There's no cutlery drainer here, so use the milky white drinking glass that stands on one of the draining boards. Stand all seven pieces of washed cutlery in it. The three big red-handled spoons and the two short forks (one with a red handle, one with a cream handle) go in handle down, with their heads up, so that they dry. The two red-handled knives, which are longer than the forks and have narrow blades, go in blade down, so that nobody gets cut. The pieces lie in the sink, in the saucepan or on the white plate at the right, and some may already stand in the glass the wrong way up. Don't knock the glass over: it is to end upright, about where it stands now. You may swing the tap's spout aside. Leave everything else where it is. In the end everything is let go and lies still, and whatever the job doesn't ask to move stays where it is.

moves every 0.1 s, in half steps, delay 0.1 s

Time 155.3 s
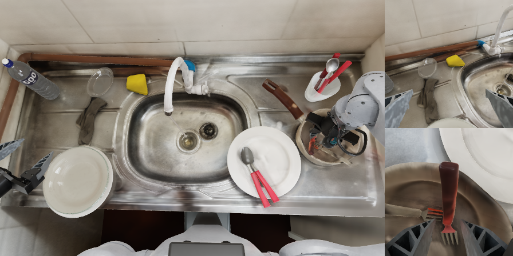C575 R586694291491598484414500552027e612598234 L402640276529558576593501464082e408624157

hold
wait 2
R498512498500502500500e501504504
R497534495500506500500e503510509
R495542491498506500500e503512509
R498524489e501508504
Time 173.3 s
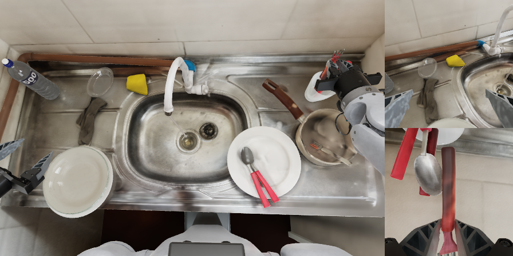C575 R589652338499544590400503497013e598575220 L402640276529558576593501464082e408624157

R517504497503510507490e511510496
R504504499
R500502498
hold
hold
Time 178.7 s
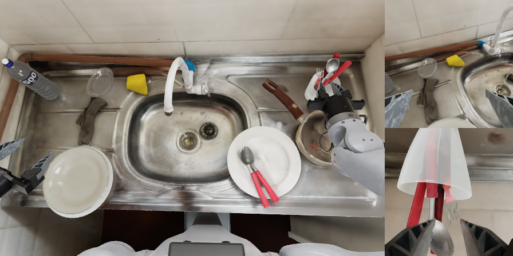C575 R590672332502542591400503501027e604583229 L402640276529558576593501464082e408624157

R500496498
hold
hold
R496502497495496495500e489490502
R489504492486486486500e469470505
R484506487476474476500e442448509
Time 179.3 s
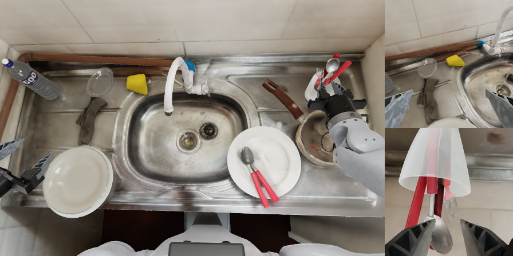C575 R589673331500547588400507496027e598579229 L402640276529558576593501464082e408624157

R490506476462468470500e415432513
R498504463455468464500e391428511
R508494453451474464500e377432511
R513488443450482468500e373444506
R515478446458488471500e382460503
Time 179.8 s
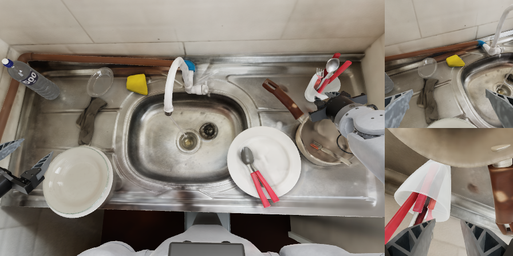C575 R586675319496580560409522464027e577565231 L402640276529558576593501464082e408624157

R513476456467494479500e403474501
R510480473480498487500e437486500
R508488491493500493500e472494500
R504496499
hold
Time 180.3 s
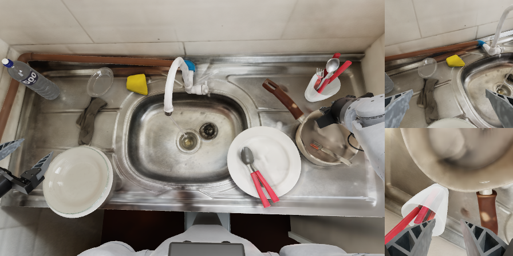C575 R588672313503589546413525458027e561561233 L402640276529558576593501464082e408624157

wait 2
R503508492494498497500e495502507
R506532475475494492500e487508532
R514562448450490486500e477520565
R521576430432488481500e467534590
R527574417423490475500e461550605
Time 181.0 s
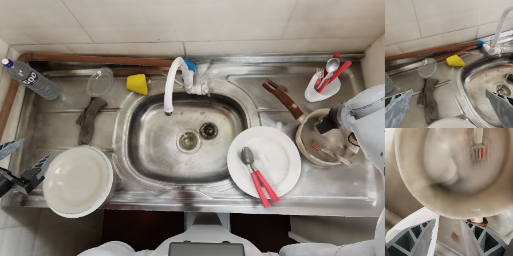C575 R591682302509598515417516447027e557565243 L402640276529558576593501464082e408624157

R530562416420494471500e457562606
R525546423426498470500e458572601
R514534439437500474500e462572583
R505524458453500478500e470562562
R501516480472500485500e480542537
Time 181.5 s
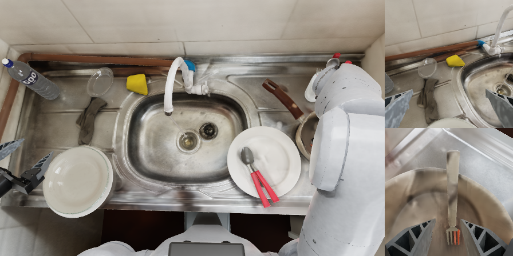C575 R597692284532585457419501441027e549579263 L402640276529558576593501464082e408624157

R499508494489498494500e492518515
hold
hold
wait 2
R505510495e499504504
R512530486e496516512
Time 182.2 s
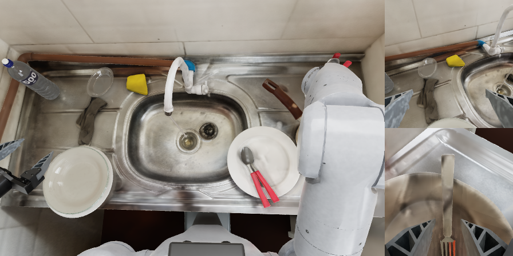C575 R597693283534582454420500440027e547583267 L402640276529558576593501464082e408624157

R513534480e495520515
R508518485e496512510
R503504494
hold
hold
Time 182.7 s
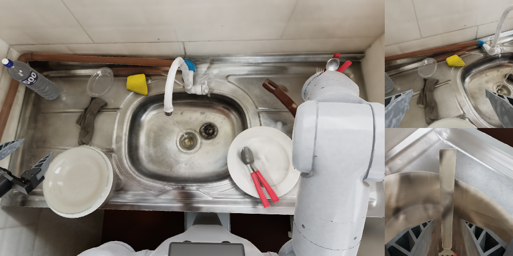C575 R598697280534582454420500440027e547585269 L402640276529558576593501464082e408624157

hold
R502500500500500500473
R502500500500500500473
R500500500500500500487
R500500500500500500491
R500500500500500500491
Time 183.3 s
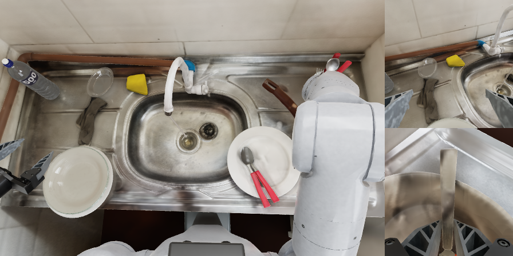C575 R599697280534582454420500440011e546585268 L402640276529558576593501464082e408624157

R500500500500500500491
R497488504
R495478507
R496472510
R496470510
R496470510
R496472510
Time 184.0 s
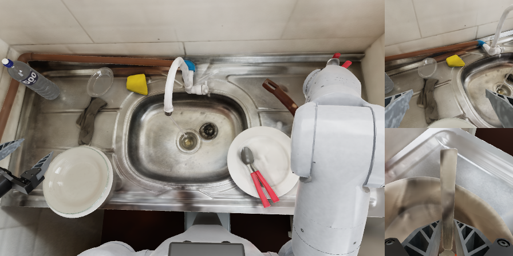C575 R597692282534582453420499441011e545583267 L402640276529558576593501464082e408624157

R499482506
R500492502
hold
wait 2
R498488500502496502491
R494476499503492505491
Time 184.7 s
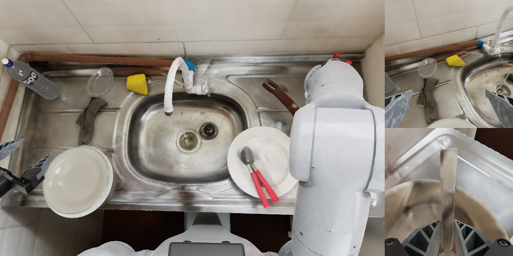C575 R597689282534582454420499440011e544580264 L402640276529558576593501464082e408624157

R492470501505492507491
R490472500507492507491
R490472500507490507491
R494478501503492505491
R488480500503494505491
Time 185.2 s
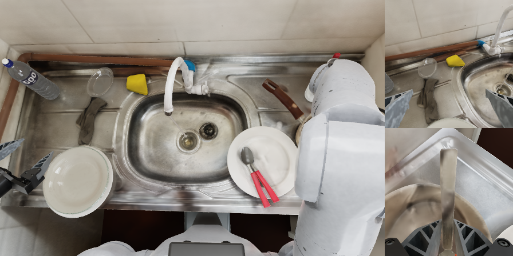C575 R595682282533586460425498434011e543574258 L402640276529558576593501464082e408624157

R482480499505492507491
R480478499505490507491
R480478497505490507491
R478478497505490507491
R484482499503494505491
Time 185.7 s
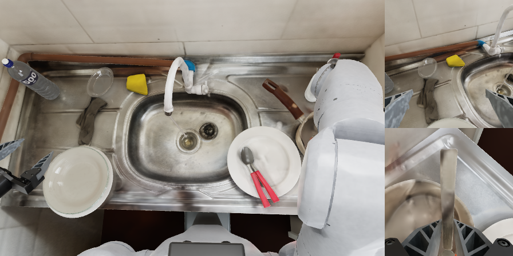C575 R591677282531589466431496428011e542569251 L402640276529558576593501464082e408624157

R482488499503494505491e508484475
R476490496505490507491e511480469
R470490497505490509491
R472488498505490507491
R472488496505490507491
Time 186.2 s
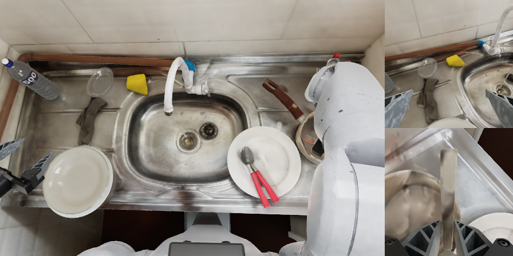C575 R585674281528592471436495423011e543565244 L402640276529558576593501464082e408624157

R480492497505492505491
R480498499505492505491
R474504498505492507491
R470504495505490507491
R470504495505490507491
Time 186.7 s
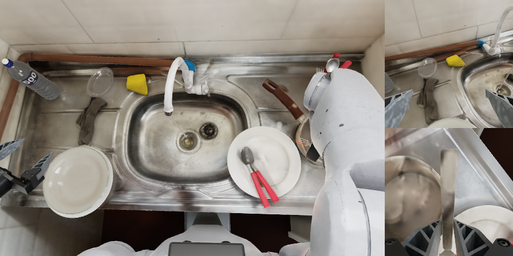C575 R579674280525594477442495418011e542563238 L402640276529558576593501464082e408624157

R468504495505490507491e512490478
R478504498503494505491e515492484
R480510499503494507491
R478516497505490507491
R474518496505490507491
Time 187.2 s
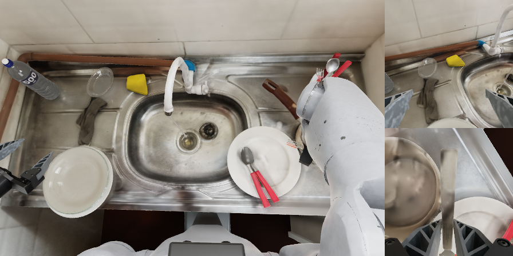C575 R574676279522596482449496414011e544561234 L402640276529558576593501464082e408624157

R474518496505492509491
R474520496505490509491
R481514495503494507491
R484516497503494505491
R484522499505490507491
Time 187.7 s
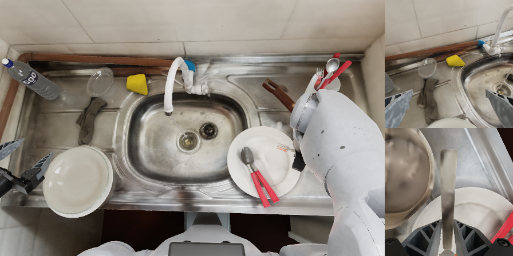C575 R569680278518598488455497411011e546561233 L402640276529558576593501464082e408624157

R483526495503490509491
R485528495503492507491
R485528495503490507491
R485520495501492506491
R488520496503494507491
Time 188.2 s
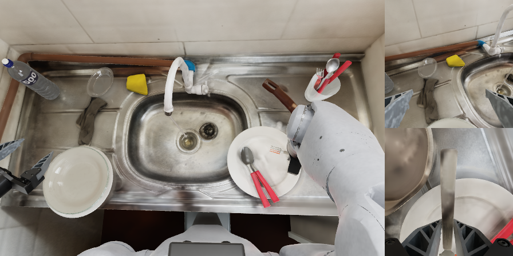C575 R565686277513599492462497407011e548561235 L402640276529558576593501464082e408624157

R490526498505492507491
R490530496503490507491
R492530497503490507491
R493528495503492509491
R493522495501496506491
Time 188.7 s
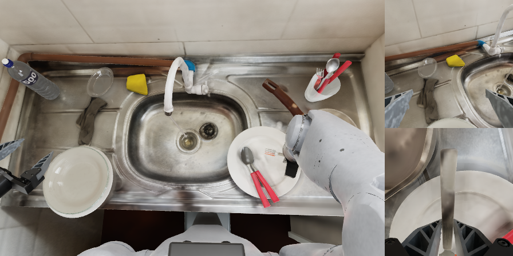C575 R563692278508600497471500404011e551562238 L402640276529558576593501464082e408624157

R494520497
R496522499502498502491
R494522497
R497518495
R496516497
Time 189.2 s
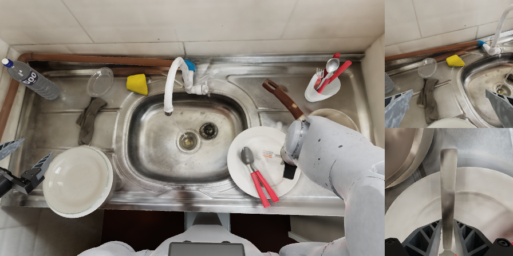C575 R563697277507600498472500404011e553564242 L402640276529558576593501464082e408624157

R496516499500498502491
R494514499
R496512499
R496512501
R496510501
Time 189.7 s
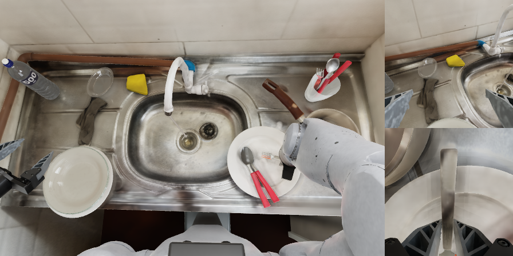C575 R563700277507600498472500404011e553565245 L402640276529558576593501464082e408624157

R496510501
R496510501502498502491
R496510501
R498510498
R498510500
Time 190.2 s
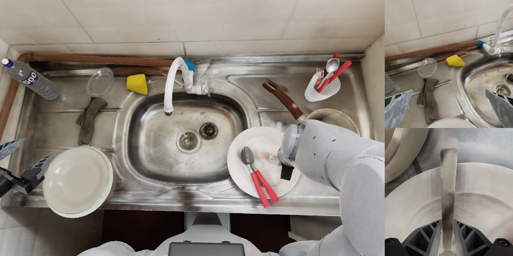C575 R562703277506600499473500404011e553566247 L402640276529558576593501464082e408624157

R498510500
R498510500
R498510500
R498508502
R498504502
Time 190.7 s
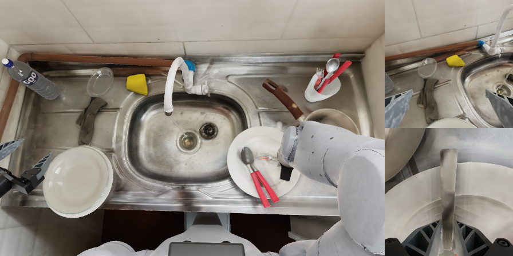C575 R562705277506600498473500404011e554567249 L402640276529558576593501464082e408624157

R498502502
R496502501
hold
hold
hold
hold
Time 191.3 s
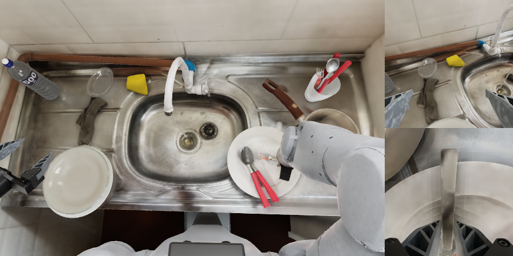C575 R562705277506600499473500404011e554568249 L402640276529558576593501464082e408624157

hold
R500498500500500500518
R500498500500500500518
R500486500500500500513
R500474500
R500468502
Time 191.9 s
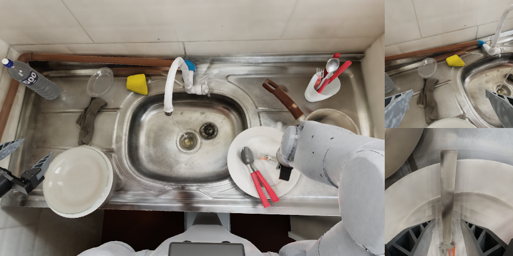C575 R561703277505600498473500404027e554567247 L402640276529558576593501464082e408624157

R502470502
R504482503
R504494501
hold
hold
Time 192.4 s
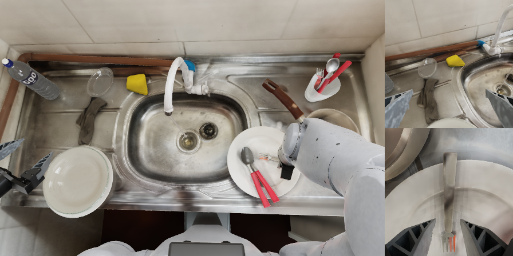C575 R562699277506600499473500404027e553565244 L402640276529558576593501464082e408624157

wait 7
R500498502498500498500e498502502
R498496510498500489500e489504506
R491494519497500481500e476506512
R479492519494498477500e467510517
R469490515492498474500e461512518
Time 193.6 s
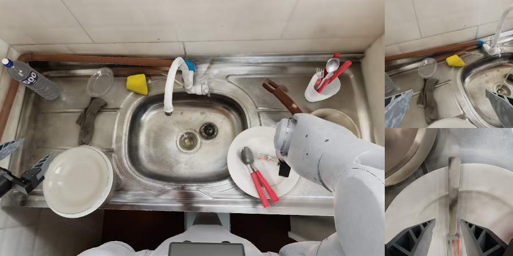C575 R561697279518598495472500404027e549565245 L402640276529558576593501464082e408624157

R460490512492500474500e459514518
R457492503493500479500e463514516
R460494498495498483500e470510511
R470496497496498489500e481508507
R484500499e491504505
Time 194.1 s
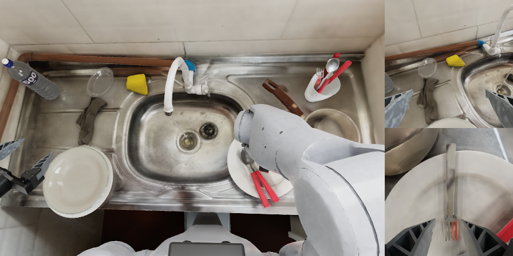C575 R553695280536593490472500404027e542568248 L402640276529558576593501464082e408624157

R494502499
hold
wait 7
R508524499e501512518
R527568494500502500500e500536553
R537578486e498544561
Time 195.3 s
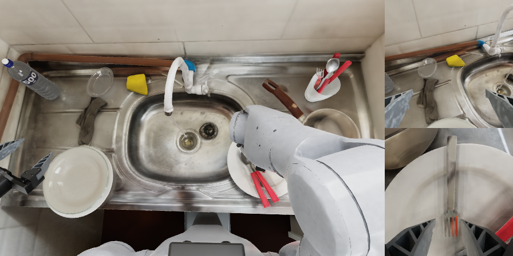C575 R554701281536593491472502404027e541570251 L402640276529558576593501464082e408624157

R523544483496504497500e499528534
R508512491
hold
hold
hold
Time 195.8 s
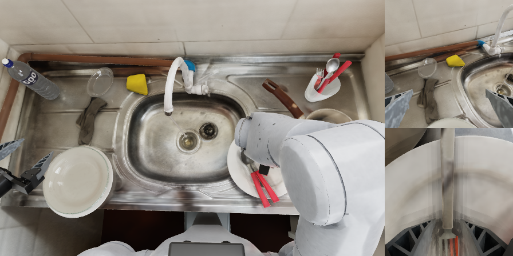C575 R557707278536593489471500404027e541574257 L402640276529558576593501464082e408624157

R502500500500500500474
R502500500500500500474
R500500500500500500487
R500500500500500500491
R500500500500500500491
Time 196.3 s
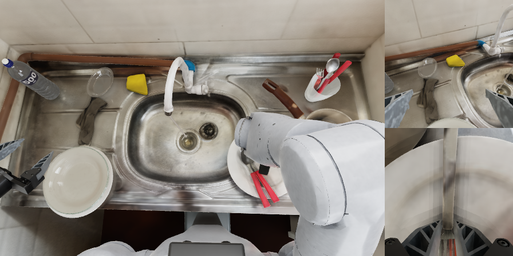C575 R557707278536593489471500404010e541574257 L402640276529558576593501464082e408624157

R500500500500500500491
R498488502
R496476501
R493472503
R493470503
R493470503
R493470505
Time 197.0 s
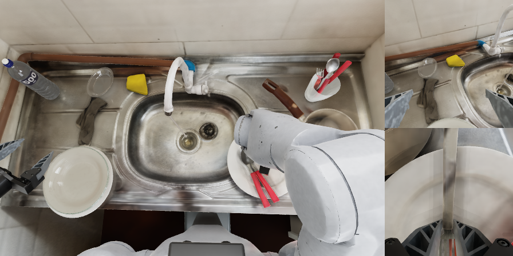C575 R556700278537592489471500404010e541571253 L402640276529558576593501464082e408624157

R495482503
R495494503
hold
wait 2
R497498504501504504491e507498497
R494494511506512513491e518490489
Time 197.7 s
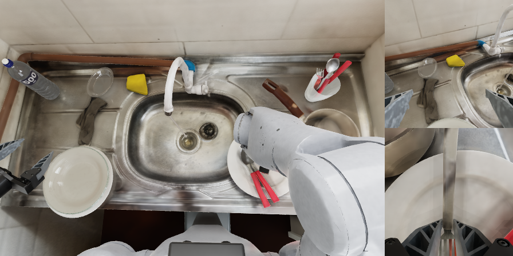C575 R555698279536593489470500405010e543568249 L402640276529558576593501464082e408624157

R490486525514522527491e534480475
R487474541522532540491e551474462
R485460558531540549491e565470448
R484442574539544557491e575472437
R488422589547546562491e580476428
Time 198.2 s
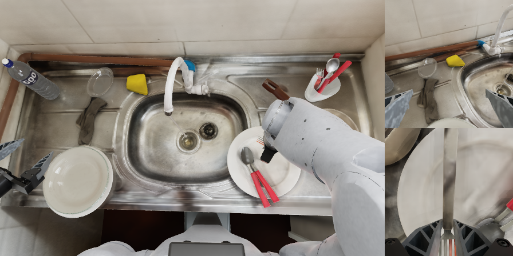C575 R550691291497600506443503418010e555564240 L402640276529558576593501464082e408624157

R498404599552548565491e585484423
R512388601557548564491e586492421
R530378592557546560491e583502422
R546378580554544555491e576510427
R557388564547540548491e567516436
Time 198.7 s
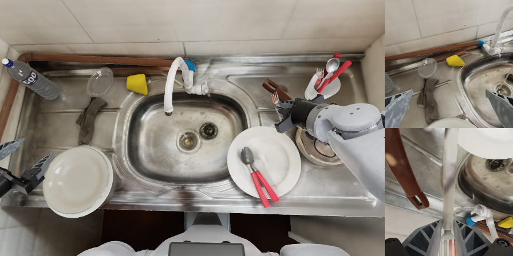C575 R554662316460569561414496448010e573562223 L402640276529558576593501464082e408624157

R558408544540534541491e555518448
R548432528530526529491e541516460
R530462513516516517491e524510476
R514482504507506507491e510504489
R504496501
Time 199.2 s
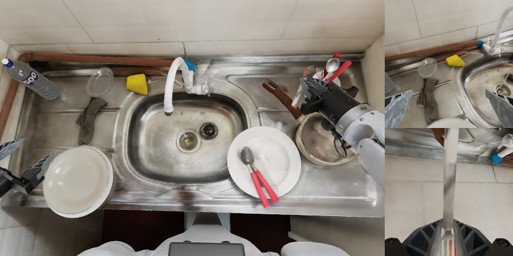C575 R564647323462545581408486464010e584565214 L402640276529558576593501464082e408624157

hold
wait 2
R518500511506506503491e514508504
R569500539515522508491e544526515
R628510559522542512491e577548526
R664530553526554516491e591566529
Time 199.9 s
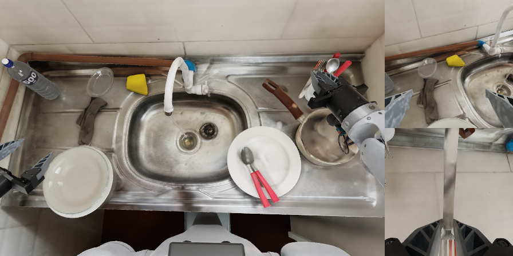C575 R578646330474533591404486477010e590569216 L402640276529558576593501464082e408624157

R657548529520552517491e583570525
R610548510510536512491e556554515
R544526501503514505491e525526506
R508510499
hold
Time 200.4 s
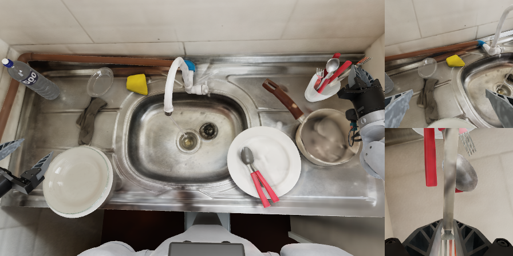C575 R600653334496523597402479501010e604581221 L402640276529558576593501464082e408624157

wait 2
R499514504e507510507
R496550510498498500491e524532528
R496590512e539560547
R501614504e546580552
R505612495499502504491e542582539
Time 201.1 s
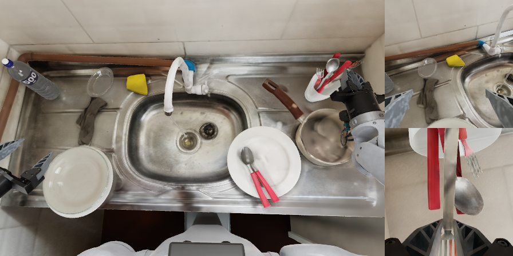C575 R600667336495522597402481500010e608588226 L402640276529558576593501464082e408624157

R508580491e529560523
R505540493e513528508
R500510498
hold
hold
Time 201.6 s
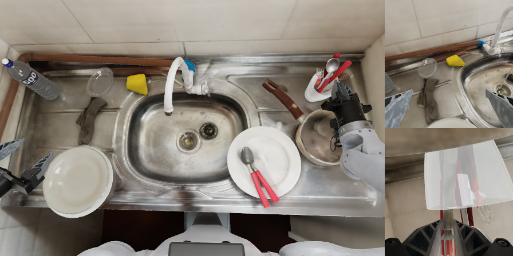C575 R601677335496522597402479501010e613597230 L402640276529558576593501464082e408624157

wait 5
R500500500500500500518
R500498498500500500518
R499496492500500500514
R503494484e506500475
R503492484e507500471
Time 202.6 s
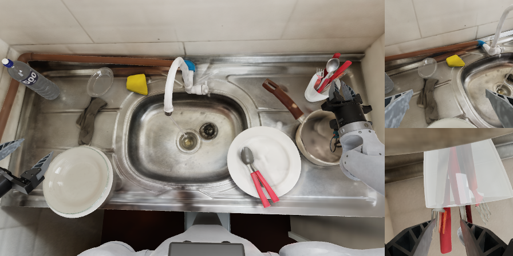C575 R601677333496523597402480500027e613597229 L402640276529558576593501464082e408624157

R502490486
R500492488
R502494488
R502494490e505500479
R502484488e502496472
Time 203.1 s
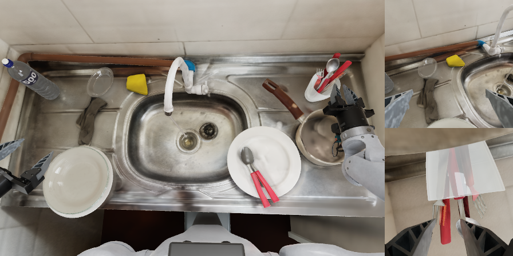C575 R601676330496523597402480500027e613595225 L402640276529558576593501464082e408624157

R502474488
R502470488
R501478492
R503488496
R502496498e502502488
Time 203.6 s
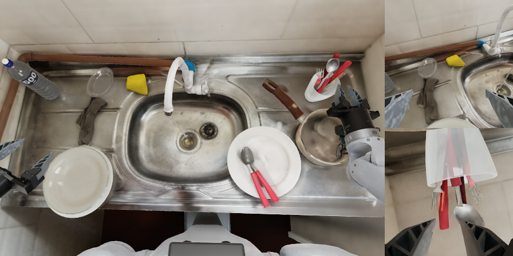C575 R601671328496522597402479501027e613593220 L402640276529558576593501464082e408624157

Re504504490
hold
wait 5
R498500500e498496500
R491496503494498497500e491486503
R483492507489494494500e483472505
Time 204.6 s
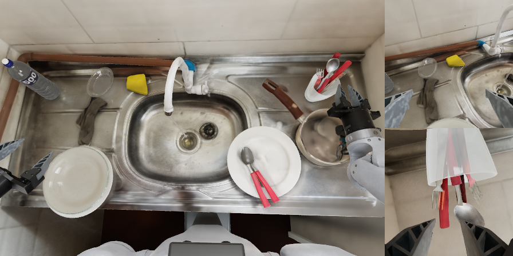C575 R601671328496525597402480501027e611591220 L402640276529558576593501464082e408624157

R472482512487490492500e472460508
R460482510482486489500e464450510
R448482506476482488500e451442512
R437484502472480485500e441436515
R428490495470478483500e430434517
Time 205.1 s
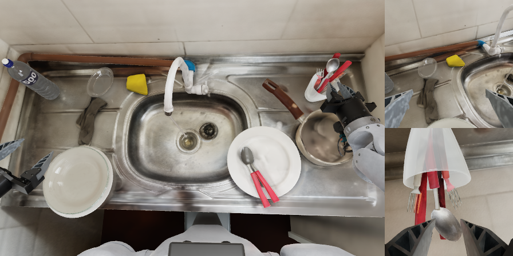C575 R590668329487544589401487492027e602580222 L402640276529558576593501464082e408624157

R416498482464476484500e420434520
R408508467458476481500e410436520
R404516454456476481500e400442520
R403526436453476480500e391448521
R406536418449478480500e385458520
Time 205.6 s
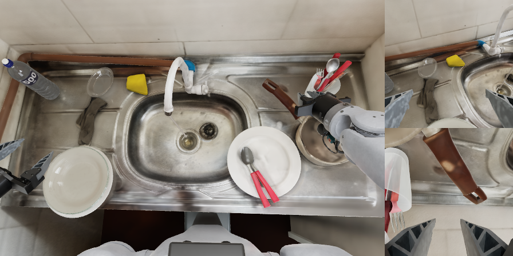C575 R567672318480577561403493476027e580566226 L402640276529558576593501464082e408624157

R412542403447480477500e383468520
R423544388445482477500e384478518
R434544380445486477500e384488516
R447542376445490475500e388496514
R459538374447492475500e397504512
